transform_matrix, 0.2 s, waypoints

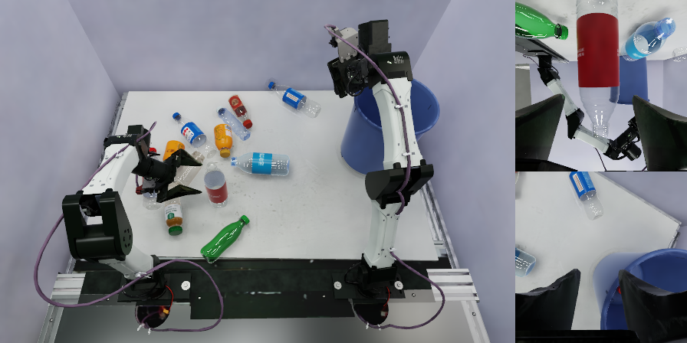R 494 -240 306, 69 17 -70, 42 -89 20, 49. L 271 188 159, 5 -67 -74, 100 3 4, 85. Camera -174 15 951, 51 0 -86, -1 -100 0
right matrix: 0.591 0.419 0.689 0.494 0.432 -0.886 0.168 -0.240 0.681 0.199 -0.705 0.306; gripper: 0.049
left matrix: 0.001 0.999 0.050 0.271 0.739 0.033 -0.673 0.188 -0.673 0.038 -0.738 0.159; gripper: 0.085

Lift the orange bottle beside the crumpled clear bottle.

right matrix: 0.674 0.348 0.651 0.501 0.289 -0.936 0.201 -0.171 0.679 0.053 -0.732 0.268
left matrix: -0.015 0.999 0.044 0.267 0.741 0.041 -0.670 0.199 -0.671 0.022 -0.741 0.172; gripper: 0.086
